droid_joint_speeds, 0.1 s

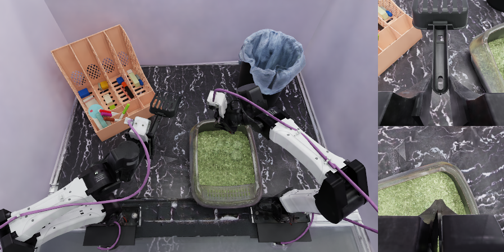R joints 29 74 59 -28 -31 -30, 273 -78 198, 32 74 -59, 94 -34 9, 0. L joints -56 38 34 -15 -36 -11, 218 150 220, 91 -30 -27, -32 -95 -2, 21. Camera -182 6 952, 51 1 -86, -1 -100 -2

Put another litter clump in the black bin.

[0.52, 0.32, 0.18, -0.15, 0.40, 0.04, 1.00, 0.00, 0.00, 0.00, 0.00, 0.00, 0.00, 1.00]
